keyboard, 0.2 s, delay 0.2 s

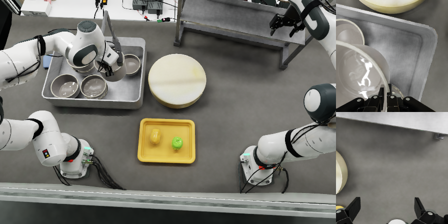R 553 782 690, -1 99 -11, 100 0 -9, 89. L -297 976 594, 2 100 1, 21 1 -98, 9. Camera 1220, 1 94 35, 100 -1 0

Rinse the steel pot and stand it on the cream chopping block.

L> a5 r1 w3 x8
